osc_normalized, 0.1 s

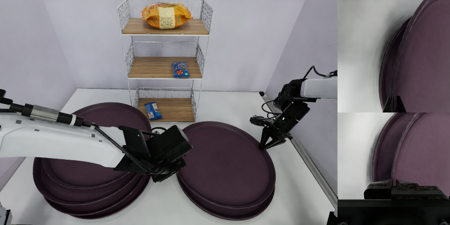R 314 -347 75, -30 48 -82, -21 81 55, 7. L 220 -14 94, 46 -34 -82, 26 -83 49, 6. Camera -84 5 589, 75 0 -66, 1 -100 1

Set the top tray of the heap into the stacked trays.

[0.011, -0.002, -0.018, -0.006, 0.003, 0.023, 1.00, -0.019, -0.014, -0.025, -0.008, -0.003, 0.022, 1.00]
